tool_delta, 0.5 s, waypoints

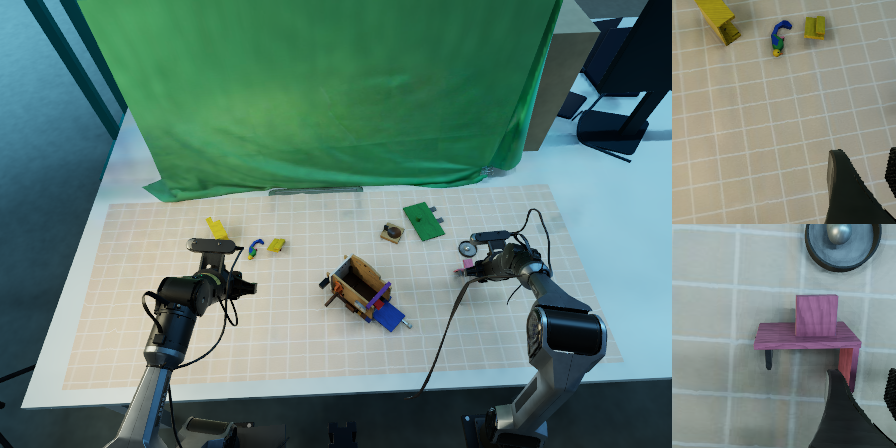R 368 976 499, -3 94 33, 99 -1 11, 27. L -233 775 384, 6 84 54, 99 0 -11, 26. Camera 1027, -2 83 56, 100 2 0

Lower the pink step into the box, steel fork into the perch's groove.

R499498535500499499501 L500500500500500500501
